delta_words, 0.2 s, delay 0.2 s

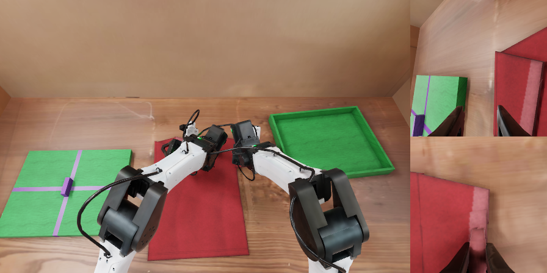R 150 753 424, 15 84 52, 98 -9 -15, 11. L -124 705 416, -69 52 50, 64 76 10, 27. Camera 783, 0 83 55, 100 0 0

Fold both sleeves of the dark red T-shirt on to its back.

R left 31 up 40 away 3 tipaway 1 ccw 1 tipright 26 close 11 L left 53 up 34 away 38 tipnear 28 cw 21 tipright 14 open 1
